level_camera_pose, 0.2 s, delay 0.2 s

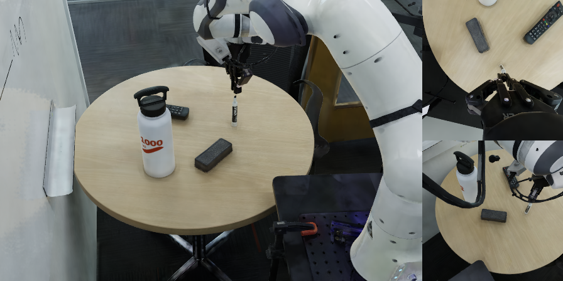R 67 853 1190, -1 100 -4, -46 3 89, 18. Camera 1010, -1 67 75, 100 1 0
R517713548499600496454503589018

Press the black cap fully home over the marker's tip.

R516716551500600500455500589000
